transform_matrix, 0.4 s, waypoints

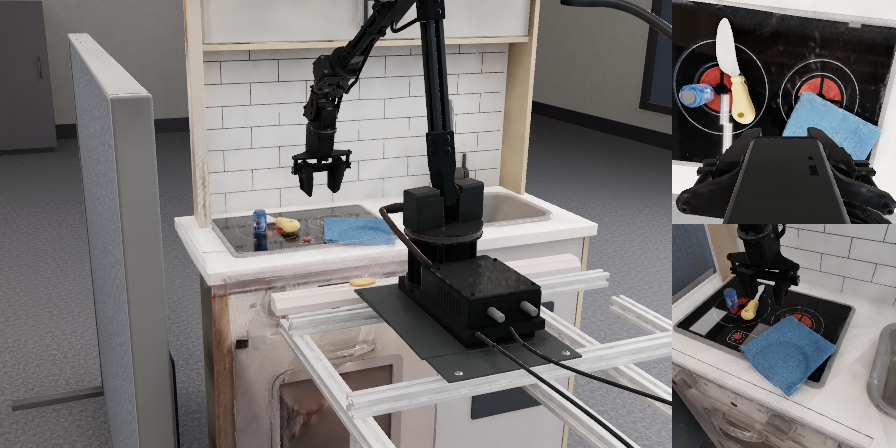R 314 55 141, 15 2 -99, 12 -99 0, 35. Camera -810 433 454, 90 -32 -30, -34 -94 0
matrix: 0.981 0.120 0.153 0.314 0.118 -0.993 0.019 0.055 0.154 0.000 -0.988 0.141; gripper: 0.035

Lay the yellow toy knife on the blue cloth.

matrix: 0.928 0.338 0.155 0.321 0.335 -0.941 0.045 0.097 0.161 0.010 -0.987 0.124; gripper: 0.036
